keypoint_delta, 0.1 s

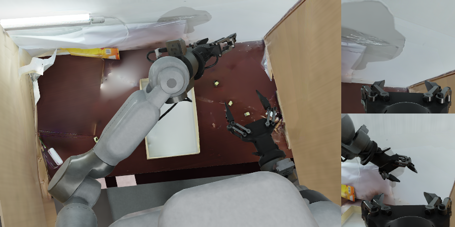R 187 1105 232, -35 25 90, 93 -2 37, 89. L 141 1144 414, 49 63 60, 81 -58 -5, 89. Camera 1340, 0 99 17, 100 0 0

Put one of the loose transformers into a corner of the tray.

L522498507499534473486511483
